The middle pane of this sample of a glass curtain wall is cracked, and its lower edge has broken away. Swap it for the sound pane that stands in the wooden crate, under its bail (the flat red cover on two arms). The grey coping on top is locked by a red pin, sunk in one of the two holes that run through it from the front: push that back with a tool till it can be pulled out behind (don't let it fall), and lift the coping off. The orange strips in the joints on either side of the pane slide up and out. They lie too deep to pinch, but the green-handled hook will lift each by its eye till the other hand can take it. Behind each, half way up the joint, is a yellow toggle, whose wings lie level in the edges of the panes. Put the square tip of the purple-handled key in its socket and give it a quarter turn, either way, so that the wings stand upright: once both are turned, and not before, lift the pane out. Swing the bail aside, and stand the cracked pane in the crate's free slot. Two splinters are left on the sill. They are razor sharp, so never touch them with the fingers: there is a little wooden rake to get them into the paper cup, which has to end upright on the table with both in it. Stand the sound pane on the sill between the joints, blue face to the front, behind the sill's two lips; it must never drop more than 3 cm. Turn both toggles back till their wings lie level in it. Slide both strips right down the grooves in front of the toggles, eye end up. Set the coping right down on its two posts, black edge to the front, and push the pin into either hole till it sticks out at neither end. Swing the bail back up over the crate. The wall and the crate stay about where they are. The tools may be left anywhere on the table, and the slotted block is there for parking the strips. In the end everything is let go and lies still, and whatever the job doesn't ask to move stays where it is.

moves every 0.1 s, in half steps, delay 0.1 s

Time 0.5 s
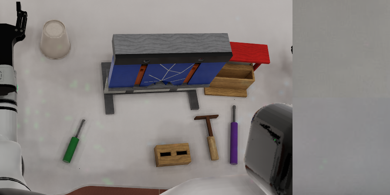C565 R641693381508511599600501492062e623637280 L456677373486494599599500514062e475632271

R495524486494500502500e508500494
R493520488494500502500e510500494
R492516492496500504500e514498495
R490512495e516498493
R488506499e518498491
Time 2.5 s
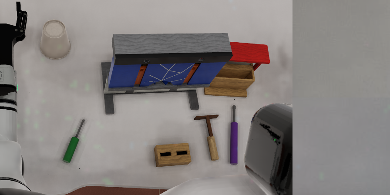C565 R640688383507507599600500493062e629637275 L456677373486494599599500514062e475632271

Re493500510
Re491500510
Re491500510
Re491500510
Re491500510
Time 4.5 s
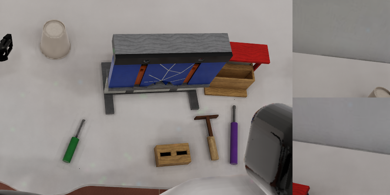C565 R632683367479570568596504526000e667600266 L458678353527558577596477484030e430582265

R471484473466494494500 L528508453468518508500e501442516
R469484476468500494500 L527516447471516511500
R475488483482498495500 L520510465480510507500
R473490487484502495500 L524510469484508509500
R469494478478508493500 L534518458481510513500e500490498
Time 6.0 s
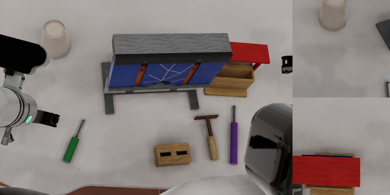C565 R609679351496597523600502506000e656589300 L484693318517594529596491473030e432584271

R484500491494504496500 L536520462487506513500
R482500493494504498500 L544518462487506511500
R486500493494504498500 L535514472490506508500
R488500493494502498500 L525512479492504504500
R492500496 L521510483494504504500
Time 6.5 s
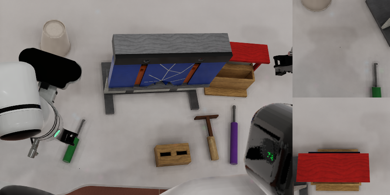C565 R606679349500598518600500502000e652590304 L491697310509598519596497471030e437592279

L515508485494502504500
L515506487496502504500
L511506489496502504500
L511506489
L512506491496502502500
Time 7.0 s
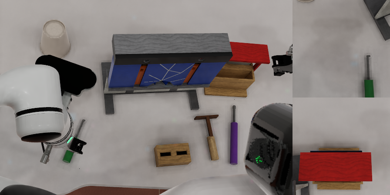C565 R606679349500598517600500502000e651590305 L494699306506599516595499470030e441595283

L509506490
L510504494498502502500e510516503
L504502496
L502500496
hold
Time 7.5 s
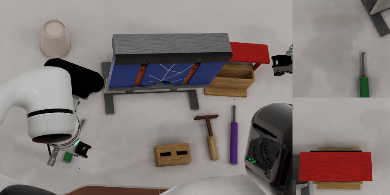C565 R606679349500599517600500502000e651590305 L495700305504599514595500469030e443598284

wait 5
R500516508 L504522508
R499532518 L507542518500498500500
R496532532 L513554515
R494524542 L515556513
R495510554504498500500 L512548507
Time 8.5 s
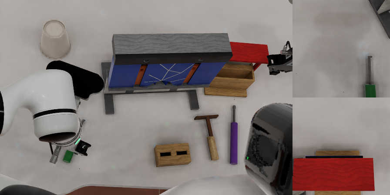C565 R606684355500599517600500502000e648593307 L496710308504599514595501469030e445603284

R495500558508500500500 L510540503
R493500560508500502500 L506522500498500500469
R495504560508498502500 L504508500498500500469e505518488
R495510558508500502500 L504502502500500500482e501516486
R495516556510500500500 L500504494500498500484
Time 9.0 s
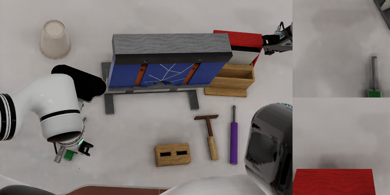C565 R606686369500597522600500502000e642595311 L497714309504599513595501469016e447607283

R494520550508500500500 L504476496500498498484
R494522542506498500500 L506450500500498498484
R495500518 L524444509500496492490
R496476494 L543450512499492484490
R499464488 L553452511499490482490
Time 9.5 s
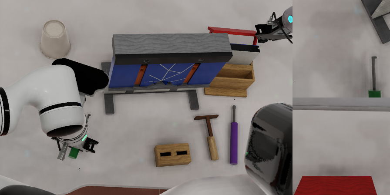C565 R604687376500596527600499502000e638596313 L502704310510599513596494473016e446604283

R504474494 L532470506497494488490
R473460487500500500522 L551460512497492482490
R441440477500500500522 L577442516499486472490
R411430478502496502517 L597430519500484466490
R409434478 L593434513496484468490
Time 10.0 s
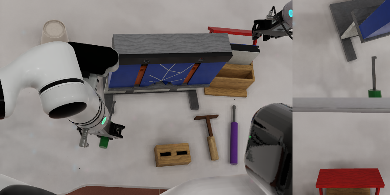C565 R595676371500596526600500501021e636591315 L519691313529595514595474484016e445602284

R405438479498494500500 L595434515496484466490
R401438477498492500500 L599432517496484466490
R415448480498494500500 L585442512497486472490
R429458483496492500500 L571452509499490476490
R439462483496494500500 L565456509499492478490
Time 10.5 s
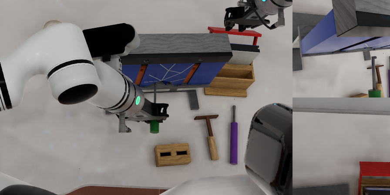C565 R574662366500597523600499504022e624584322 L540676317550585517586450498016e447604285

R457472490 L542472506499494484490
R457474488498494500500 L542472504499494484490
R455472486496496498500 L548466506497492482490e510508505
R449470486496494500500 L550464506497492484490e512508509
R461476488496494500500 L540472506499494488490
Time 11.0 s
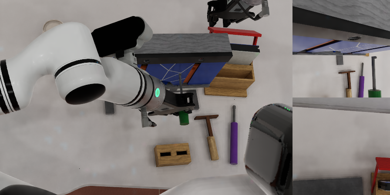C565 R562655362499598520600499508022e614580324 L551668319560577520578438505017e449607285

R472482491 L532478504502498490490
R478486493498496500500 L526482503500498492490
R480488495 L522484503500496492490
R482490495498498500500 L520486501500498492490
R484492495 L516488501500498494490
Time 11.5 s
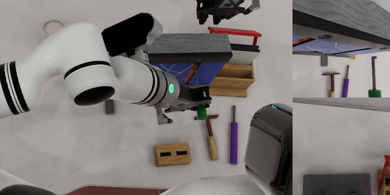C565 R557652360499598518599499510022e608577324 L557663320565573521574433507017e451609286

R486492495498496502500 L516490503500498494490
R486492497 L516490501500498494490
R488492497 L514490501498496494490
R490492497 L512492501
R494496498 L508496500
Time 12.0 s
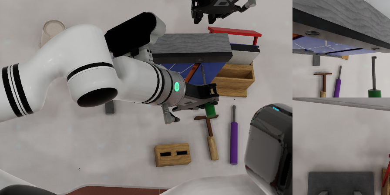C565 R554650359498598517599500512022e606576324 L560661321567571523571430509017e452610286

L504498500
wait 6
L496500506
L493500510
L493500510
L497500512
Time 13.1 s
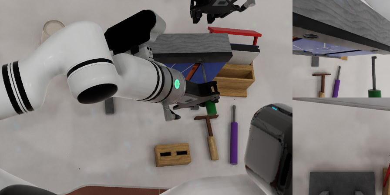C565 R554650359498598517599500512022e605576324 L559661322567571522571430509017e452610286

L497500514
L497498510
L498498508
L498500510
L498500508
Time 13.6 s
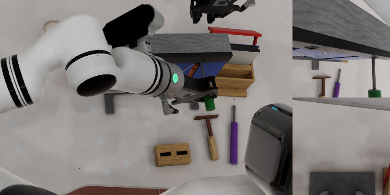C565 R554650359498598517599500512022e605576324 L559661324567571522571430509017e452609287

hold
hold
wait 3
L498500508
L499500516
L499500520
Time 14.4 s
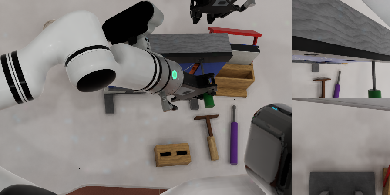C565 R554650359498598517599500512022e605576324 L558661326567571522571430509017e452608288

L499498520
L497498520
L497500518
R498516498 L498500510
R496532494498498500500
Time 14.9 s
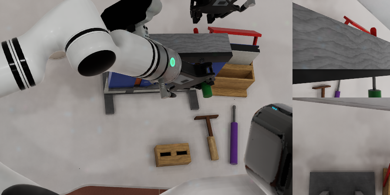C565 R554651359498598518599500512022e605577324 L558661331567571522571430509017e453607289

R498544494 L503500484
R500544498 L504500468
R500540502 L506502450
R500534504 L507502446
R500520502500500498478 L478502453
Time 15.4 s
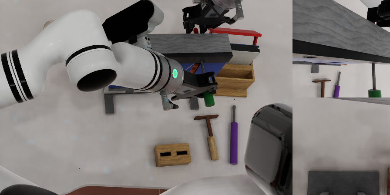C565 R553661359497599517599500513022e605581324 L559661323567570523571430509016e451608286

R502508500500500498478 L446504463
R500502500500500500489 L453508482
R498500500500500500493 L451506490
R498500500500500500493 L439502491
R498500498500500500493 L420508492498500502490
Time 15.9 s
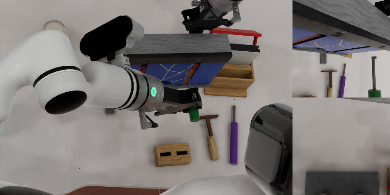C565 R554662359499599517599499513008e605582324 L547661317568570522570429508017e442604277

L444506495e462456470
R498500506 L444506497
R497500514 L435504491
R495500518 L420508492496496500490
R497500510 L448506495496496500490
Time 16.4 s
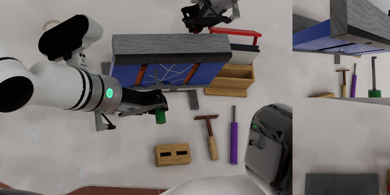C565 R553662362499599517599499513008e603582324 L532661316568570521571429505017e433594267

R495500516 L448506493494496500490
R495500526 L437504489
R495498524 L437510489494496500490
R495468512 L443508485494496500490
R494440504 L439506487
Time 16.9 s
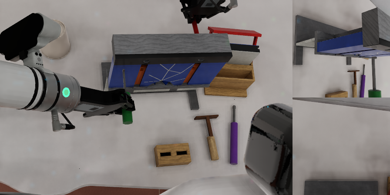C565 R553660366499599516599499513008e601581324 L518662315568570521571429506017e430589257

R498448504 L453508486
R505470474500500504493 L467506488
R507482444498500508493 L467502490
R515484433498498508493 L461504490
R517490433500500506493 L467506490
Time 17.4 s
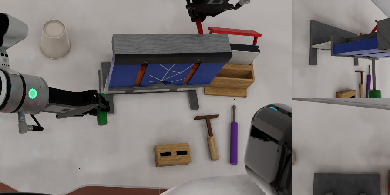C565 R552651357494599516599504513008e607578324 L508662313568570521571430507017e429588250

R515496431500500506493 L469506490e498490492
R515498429498498506493 L472504491e498490494
R512500457 L482502493
R504512460500500504493 L484502493
R495522444500502508493 L482502491498502500490
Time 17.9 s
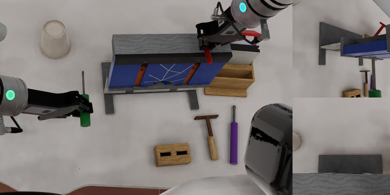C565 R554651343489598516599509512008e616580323 L502663313568570521571430508017e429586248

R493530432498498508493 L476504491
R486544451498498506493 L480502493
R474556465 L482502493
R468562468498498504493 L484502493
R479538477 L490502493
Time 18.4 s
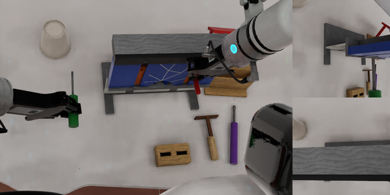C565 R549663331484597515598515512008e617588322 L497663312568571521571430508017e429586247

R479540479498500504493 L492502494
R473552479500502506493 L490502495
R468562468 L486502495
R477540477 L492502492
R475540481498498504493 L492502492
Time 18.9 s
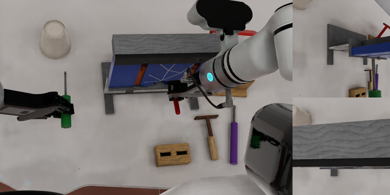C565 R544674326481597515598518512008e614597321 L494663312568571521571430508017e429586246

R471554483 L492502492
R469564474498500504493 L490502495
R477540481 L494500494
R477540485 L494500494
R471554489500500504493 L492502494
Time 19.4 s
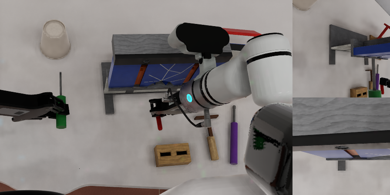C565 R537686323478596515597520513008e609605318 L492663311568571521571430508017e429586245

R467564482 L492502494
R479542487 L496502494
R475542487 L496502494
R470556491498500502493 L494502494496500498490
R465566486 L494500496
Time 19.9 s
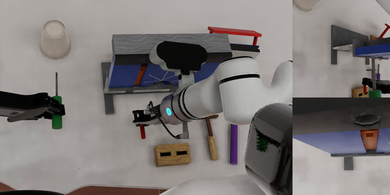C565 R530699321476596514597522512008e604612314 L490663311568571520571430509017e429586245

R480542491 L500500498
R483538489500500502493e484506495 L500500496
R484548495e482508493 L496500494
R488544497 L496500496
R492536496 L498502496
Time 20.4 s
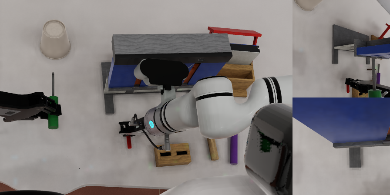C565 R526711320475596514596523512008e600616311 L489663311568571520571430509017e429586246

R498522496498498500514 L500502496
R500508498498498500511 L502500494
R508478496500500500508 L502500494
R514452493e517464527 L502500496
R524438497502488498540e522446539 L502500496
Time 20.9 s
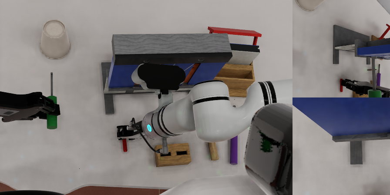C565 R526709318474596513596524512018e600614312 L489663311568571520571430509017e429586245

R532434504504474494540 L502500496
R530446509504478496532 L502500496
R528446509504476496513 L502500496
R534442504504470492500
R524456507502480494500
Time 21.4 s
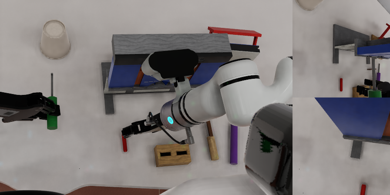C565 R533695317476597509591519536061e605603319 L489663311568571519571430509017e429586245

R520464507502482496500
R522464501502476496500
R520464503504478496500
R518472505504480494500
R512476503502482494500
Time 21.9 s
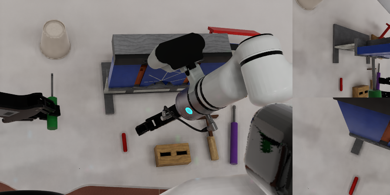C565 R538686317478597507583515553061e608594322 L489663311568571519571430509017e429586245

R510480502500486496500
R510484502502488498500
R510488503502490498500
R508488502500488496500
R508486502500488496500
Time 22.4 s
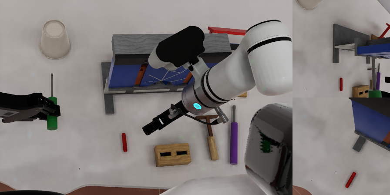C565 R539682317480598504576513563061e609589323 L489663311568571519571430509017e429586245

R508486502502488498500
R506492502502494498500
R504498500
R500498500
R502500500
